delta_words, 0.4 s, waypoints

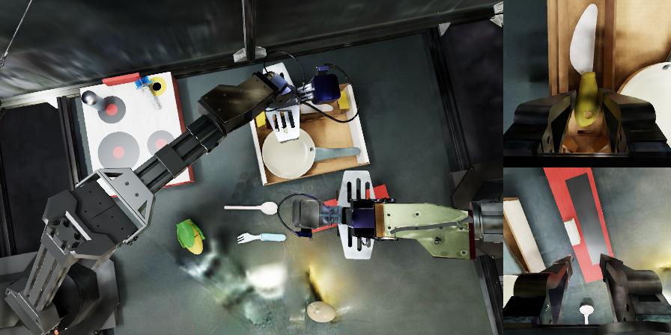R 186 681 -38, 0 100 0, -2 0 -100, 27. L 85 740 176, 32 94 7, 21 0 -98, 22. Camera 767, 0 100 7, 100 0 0

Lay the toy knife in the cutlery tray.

R right 0 tipaway 0 close 1 L up 32 away 2 tipaway 1 tipright 1 close 1
